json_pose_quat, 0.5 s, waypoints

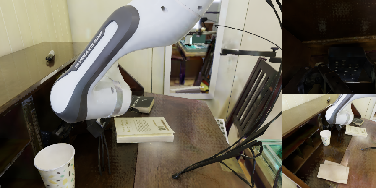R 743 -112 26, 50 -6 -86, 12 99 0, 59. Camera 443 396 428, 7 -91 -41, -100 -8 0
{"arm": {"position": [0.743, -0.112, 0.026], "rotation": [0.262, 0.056, 0.963, -0.017], "gripper": 0.059}}

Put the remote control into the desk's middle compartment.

{"arm": {"position": [0.745, -0.113, 0.026], "gripper": 0.072}}
